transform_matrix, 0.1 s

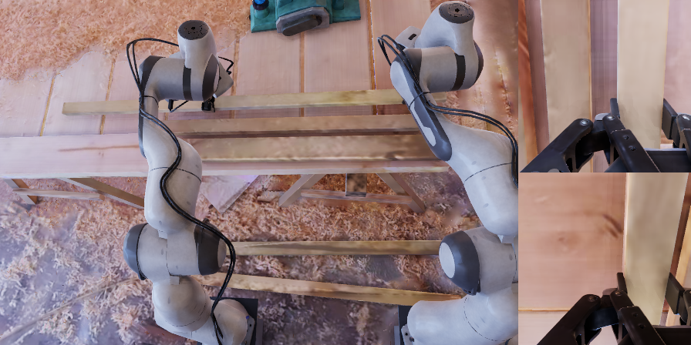R 619 -223 873, 0 13 -99, -100 -1 0, 40. L 615 338 862, -1 13 -99, 100 0 -1, 40. Camera -5 -9 1986, 33 16 -93, 5 -99 -15
right matrix: 0.009 -1.000 0.003 0.619 -0.992 -0.009 0.127 -0.223 -0.127 -0.004 -0.992 0.873; gripper: 0.040
left matrix: -0.002 1.000 -0.010 0.615 0.991 0.003 0.130 0.338 0.130 -0.009 -0.991 0.862; gripper: 0.040

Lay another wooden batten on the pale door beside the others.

right matrix: 0.016 -1.000 0.002 0.617 -0.991 -0.016 0.130 -0.221 -0.130 -0.004 -0.991 0.872; gripper: 0.000
left matrix: -0.009 1.000 -0.001 0.613 0.991 0.009 0.131 0.333 0.131 0.000 -0.991 0.865; gripper: 0.000
